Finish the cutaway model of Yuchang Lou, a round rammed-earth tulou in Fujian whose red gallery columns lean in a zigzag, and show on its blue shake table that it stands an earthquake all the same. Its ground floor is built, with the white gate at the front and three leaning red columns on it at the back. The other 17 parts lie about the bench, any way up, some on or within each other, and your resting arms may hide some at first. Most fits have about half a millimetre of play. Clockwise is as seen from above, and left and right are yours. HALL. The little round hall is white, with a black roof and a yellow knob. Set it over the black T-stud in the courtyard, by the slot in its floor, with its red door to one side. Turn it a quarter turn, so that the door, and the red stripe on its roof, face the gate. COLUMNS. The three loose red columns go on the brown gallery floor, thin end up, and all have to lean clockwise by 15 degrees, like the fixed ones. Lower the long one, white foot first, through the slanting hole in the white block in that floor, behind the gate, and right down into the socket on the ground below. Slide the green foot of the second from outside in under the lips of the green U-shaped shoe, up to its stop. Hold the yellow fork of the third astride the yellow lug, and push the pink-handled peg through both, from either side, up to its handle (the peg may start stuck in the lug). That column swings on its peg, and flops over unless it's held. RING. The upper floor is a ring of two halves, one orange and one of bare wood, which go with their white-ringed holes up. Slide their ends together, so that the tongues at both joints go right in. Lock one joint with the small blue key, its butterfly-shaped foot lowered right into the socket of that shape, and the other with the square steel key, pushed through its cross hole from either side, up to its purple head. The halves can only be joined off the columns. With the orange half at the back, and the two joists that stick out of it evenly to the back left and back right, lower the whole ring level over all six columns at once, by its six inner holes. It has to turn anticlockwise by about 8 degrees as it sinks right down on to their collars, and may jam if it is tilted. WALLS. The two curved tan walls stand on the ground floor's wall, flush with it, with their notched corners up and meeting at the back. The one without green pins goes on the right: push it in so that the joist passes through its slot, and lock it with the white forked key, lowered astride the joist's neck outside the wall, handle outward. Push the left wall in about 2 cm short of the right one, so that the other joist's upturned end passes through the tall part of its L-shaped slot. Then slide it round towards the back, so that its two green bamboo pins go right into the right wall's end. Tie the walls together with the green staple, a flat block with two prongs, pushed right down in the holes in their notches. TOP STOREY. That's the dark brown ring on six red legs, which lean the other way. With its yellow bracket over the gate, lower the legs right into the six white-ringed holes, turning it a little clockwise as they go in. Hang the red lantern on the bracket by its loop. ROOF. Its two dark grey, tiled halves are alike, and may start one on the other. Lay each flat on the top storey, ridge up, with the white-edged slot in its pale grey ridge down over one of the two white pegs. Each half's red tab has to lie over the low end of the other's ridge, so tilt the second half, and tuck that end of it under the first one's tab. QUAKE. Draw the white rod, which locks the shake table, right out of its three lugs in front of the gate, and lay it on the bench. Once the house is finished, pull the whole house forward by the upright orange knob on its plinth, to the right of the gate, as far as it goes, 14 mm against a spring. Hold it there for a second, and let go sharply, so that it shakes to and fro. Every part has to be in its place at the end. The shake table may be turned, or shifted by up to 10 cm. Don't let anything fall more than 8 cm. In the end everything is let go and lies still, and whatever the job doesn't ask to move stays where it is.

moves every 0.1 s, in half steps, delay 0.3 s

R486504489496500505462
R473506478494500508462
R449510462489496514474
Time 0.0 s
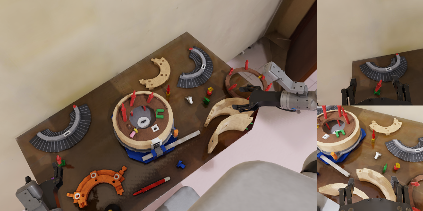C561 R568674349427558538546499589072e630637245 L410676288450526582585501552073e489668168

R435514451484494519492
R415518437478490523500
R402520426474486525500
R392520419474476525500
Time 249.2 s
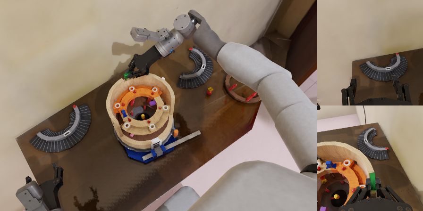C561 R471671370422550463457499590010e571625333 L410676288450526582585501552072e428628160

R499504502
hold
hold
hold
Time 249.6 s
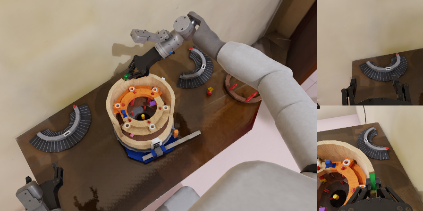C561 R471672370422550463457498590010e571624333 L410676288450526582585501552072e428628160

hold
R500504500
R500508500
R500510500
R501510498
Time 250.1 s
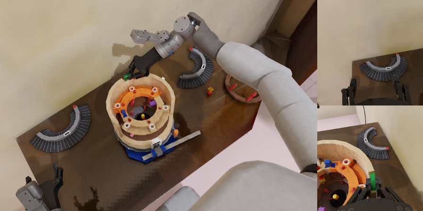C561 R471673371422550463457498590010e571624333 L410676288450526582585501552072e428628160

R501508498
R501506498
R501506498
R501506498
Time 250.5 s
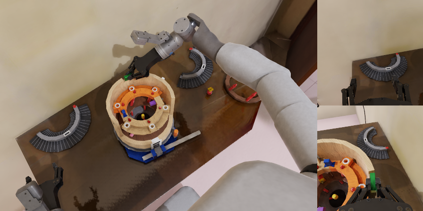C561 R471674371421550463457498590010e570625333 L410676288450526582585501552072e428628160

R501504498
R501506498
R501504498
R501504498
R500504500
R500504500
R501504498
R501504498
R501504498
R502502501
R500500500
R500500500500500500516
R500500500500500500516
R500500500500500500513
R499496502
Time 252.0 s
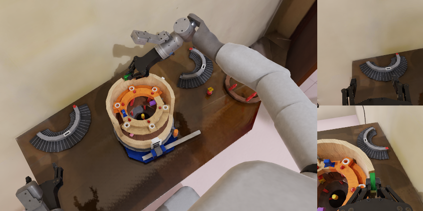C561 R471674371421550463457498590010e570625333 L410676288450526582585501552072e428628160

R499494502
R499496502
R499496502
R499488502
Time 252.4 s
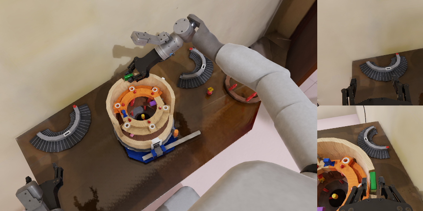C561 R471674371422550463457498590024e570625333 L410676288450526582585501552072e428628160

R499482502
R498462499
R498448499
R508442502500504500516
R519446502500508500516
R547458503500514496510e587470500
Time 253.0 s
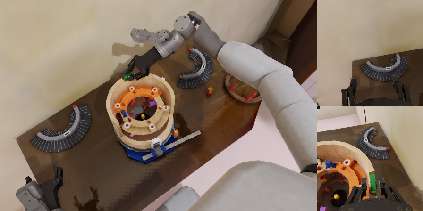C561 R471670371422550463457499590024e573623333 L410676288450526582585501552072e428628160

R571472501498522490500e609468490
R606490500497530483500
R623494497497536483500
R639502498495538482500
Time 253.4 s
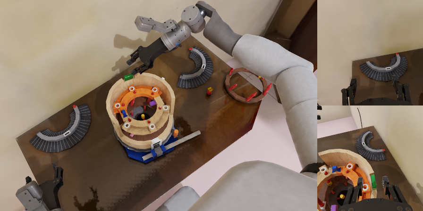C561 R478660372420552471466501594039e586619333 L410676288450526582585501552072e428628160

R643504498495538482500
R647510500496540480500
R645512499496540480500
R645520499494538480500
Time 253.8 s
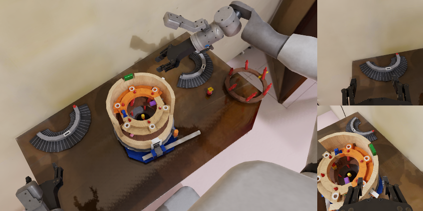C561 R503659373421560491493506600039e612609325 L410676288450526582585501552072e428628160

R645528499494538480500
R643540498494540480500
R639550498495538482500e514410447
R628566497495536482500e501426465
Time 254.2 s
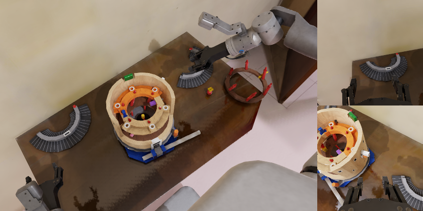C561 R532661375429570511524508597039e630593310 L410676288450526582585501552072e428628160

R627584495493534479500
R613598492492532485500
R604604497495530487500
R591612500495528487500
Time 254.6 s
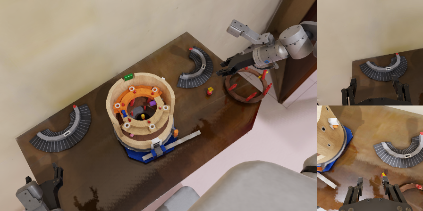C561 R559672376444578528551506586039e633579300 L410676288450526582585501552072e428628160

R578614500494524488500
R560606500495520491500
R548596501496516494500
R531582504498512495500
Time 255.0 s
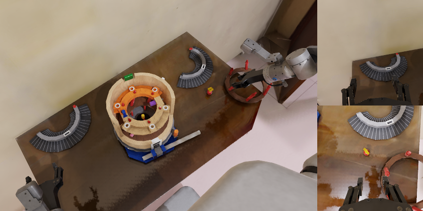C561 R579692377459584536568502573039e633580302 L410676288450526582585501552072e428628160

R524574505498510495500
R510554507498506499500
R503542508
R501520507
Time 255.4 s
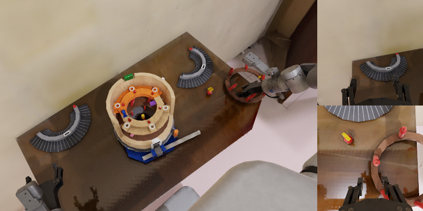C561 R588711378467586538576500565039e631589308 L410676288450526582585501552072e428628160

R500508500
hold
hold
hold
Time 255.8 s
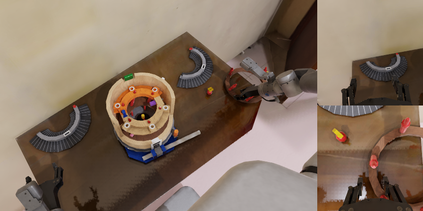C561 R588717379468586539577501564039e629595311 L410676288450526582585501552072e428628160

R496512505
R490522511501500498500
R487532514
R485536517
R488528516
R490520511
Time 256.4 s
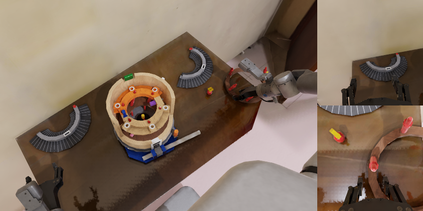C561 R587721380468587539577500564039e628598312 L410676288450526582585501552072e428628160

R495508506
R496502505
R498498504500500500468
R496498503500500500468
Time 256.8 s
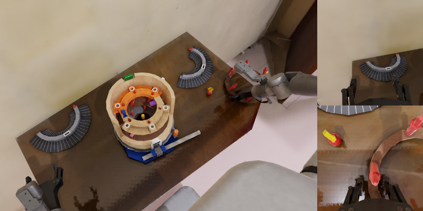C561 R586726382469587539577500563039e626603314 L410676288450526582585501552072e428628160

R496498503500500500479
R496498503500500500491
R497498501500500500491
R499498502500500500491
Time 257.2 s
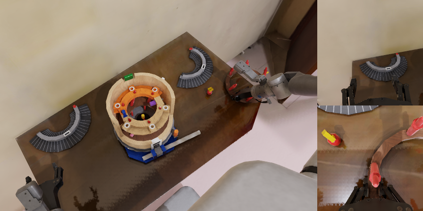C561 R586727383469587538577500563018e626603314 L410676288450526582585501552072e428628160

R499488502
R500476500
R500468500
R500466500
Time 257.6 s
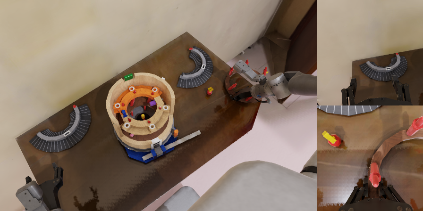C561 R585726383469587538577500563018e626603314 L410677288450526582585501552072e428628160

R497478501
R499492502
hold
hold
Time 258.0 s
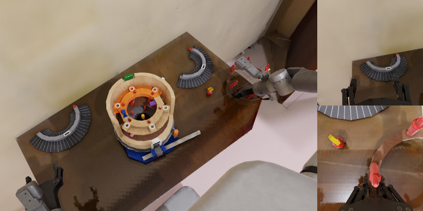C561 R586721383469587538577499564018e628599313 L410677288450526582585501552072e428628160

hold
R497480496500498500490 L497494505500508491500
R494462495502496501490 L492490512500516482500
R481436489506488501490 L481474520499524470460
R468420478506482501490 L477470524499532462460
R455408469508476502490 L467456526500542453464
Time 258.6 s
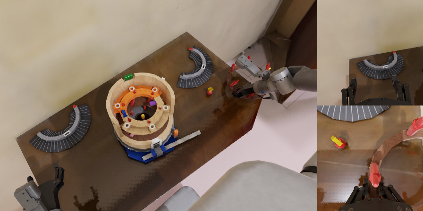C561 R585718383469587538577499564018e629597312 L411677288455529584588496548072e427626160

R449404464512472503490 L467456526497548445483
R441406456512468503490 L464450520497546445493
R438410454514466502490 L471452519499544446500
R430416451514464502490e499444470 L481458511498538453500
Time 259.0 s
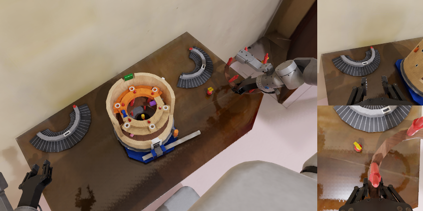C561 R579702378463585538567496574018e632586306 L410674293493541591591466522029e425618159

R428420447514462502490e495448473 L488462507498530457500
R426432442514458502490 L503462495499524466500
R423438438514458502490 L512462484500520473500
R419444437516458503490 L532458462502512487500
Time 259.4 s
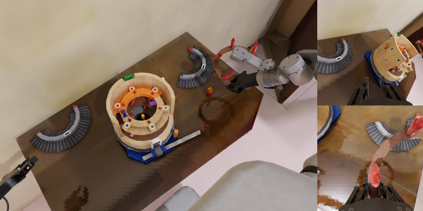C561 R565683369452580536547489588018e633575299 L407666294538538584575434496025e421623170

R413448436518456504490 L547456445
R410458432516454503490 L560464436
R409464432516454503490 L564472437
R405472430518454504490 L562482454
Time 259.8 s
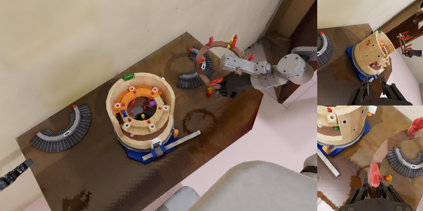C561 R550671356441576528518478596018e633569295 L412657289553531579563423488025e420621172

R403478429518452504490 L557490470
R404486427516452503490 L548498492
R405492425516452503490 L538506509
R406498424516452503490 L522506509
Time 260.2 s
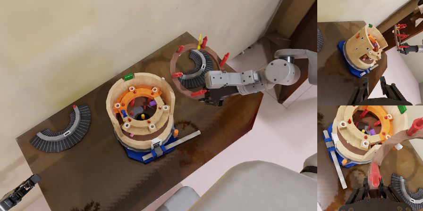C561 R531665343432572516486466593018e632572297 L423651278553531579563423488025e424611158

R405502425515452505490 L512502503
R405508425515452505490 L504500502
R406512428515452505490 L504500502
R405516430515452505490 L504500502
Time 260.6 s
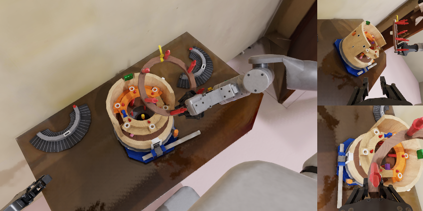C561 R513664328429570501456454577018e630586307 L428652278553531579563424488025e425609156

R404518432515452505490 L504498502
R404524432515454505490 L504500502
R407528431515452505490e390612525
R414534434515454505490e390594516
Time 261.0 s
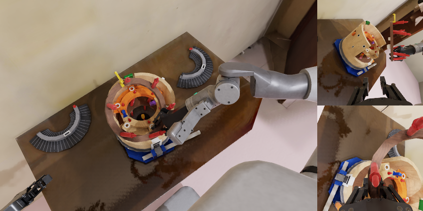C561 R495668313430570484433445550018e620611318 L428652279553531579563423488025e425609156

R419536439513458504490
R434536448511464501490
R443530457510470503490
R460526472508478502490
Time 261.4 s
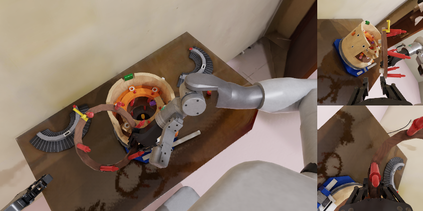C561 R477675300436571470423439518018e600632323 L429652279553531579563423488025e425610157

R471522477506482501490
R485512490503490499490
R495504496
hold
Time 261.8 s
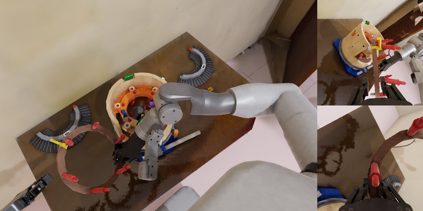C561 R467681293442573463422437498018e585638325 L429652279553531579563423488025e425610157

hold
hold
L506504510498500499500
L514510522
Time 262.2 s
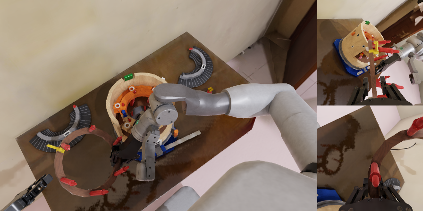C561 R466682292443573462422437496018e582639325 L429652279553531579563423488025e425610157

L521512530
L524512534499502497500
L520508527
L513504519
L504502511
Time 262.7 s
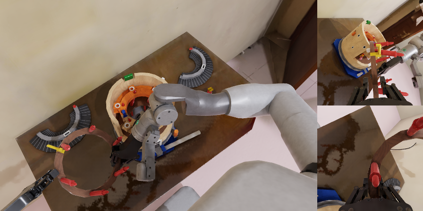C561 R466682292443573462422437496018e582639325 L432655283553532578563423489025e424613159

hold
L497500501500498500476
L498500499500498500476
L499500497500500500487
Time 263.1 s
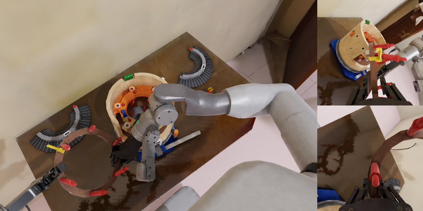C561 R466682292443573462422437496018e582639325 L434656287554531578562422489025e423616162

L498500499500500500491
L498500499500500500491
L498500499500500500491
hold
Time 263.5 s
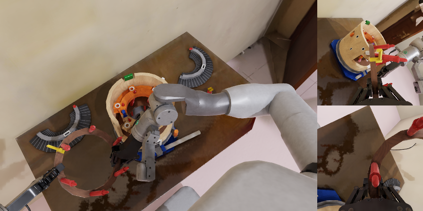C561 R466682292443573462422437496018e582639325 L434655287554531578562422489011e423616162

hold
hold
hold
R500500500500500500516
R500500500500500500516
R500500500500500500513
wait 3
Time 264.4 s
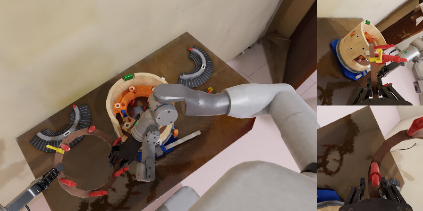C561 R466682292443573462422437496031e582639325 L434656287554532578562422489011e423616162

hold
R505492504
R512486508
R520474514
R524466514
R523464516
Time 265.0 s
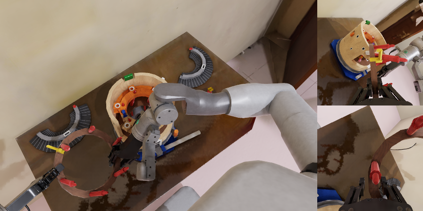C561 R466681292444573462422438496032e583638325 L434656287554532578562422489011e423616162

R522468515
R512482508
R504492502
R502498496
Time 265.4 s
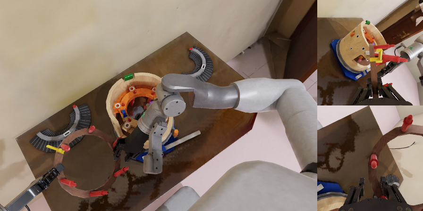C561 R471675295444573462422438496032e587635326 L434656287554532578562422489011e423616162

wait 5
R510486507498502499510
R521474517496502498510
R529448523487508496507
R534428521475512492500
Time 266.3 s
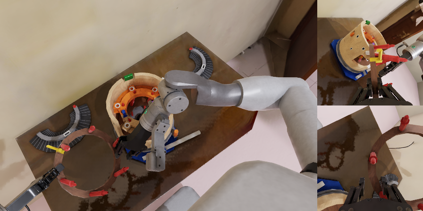C561 R472673296444573461422438496034e589633327 L434656287554532578562422489011e423616162

R537410529458524491500 L508482506505502509491
R539400534446534487500 L514466511511502519491
R540416550444540486500 L527440522521504530491
R539434557447542490500e572454484 L536428526523506540491
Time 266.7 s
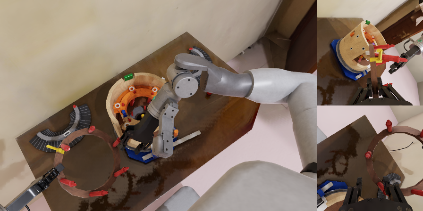C561 R479661298444568453419442511042e595629327 L434655287553532578563423489011e423616161

R546462571452548490500e584446474 L547422532528508547491
R552480581456550490500 L550422535531510551491
R565504596460554490500 L554432535533510551491
R573524606462556491500 L553440537533508551491
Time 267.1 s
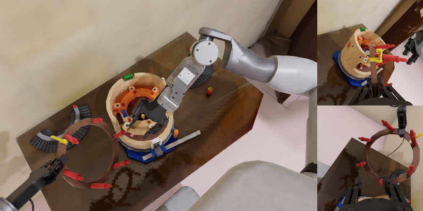C561 R487643307434551445425461554042e607620325 L439645291548533581578442478011e423613160

R583546609469554490500 L560454538531510551491
R586564606475552488500 L559460539533510551491
R588576598478548490500 L559468539533510551491
R589584592485544490500 L561476538532510549491
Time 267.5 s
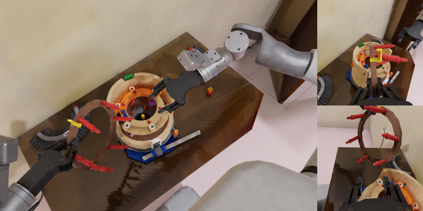C561 R499642326417540460451484586042e624605316 L449633298540532586592482464011e423613161

R588590585487540489500 L561484538530510548491
R589594578489538490500 L562490537530510548491e496548549
R587598573493536492500e495494506 L562496537532510549491e500550551
R587602569495534493500 L562506537530508548491
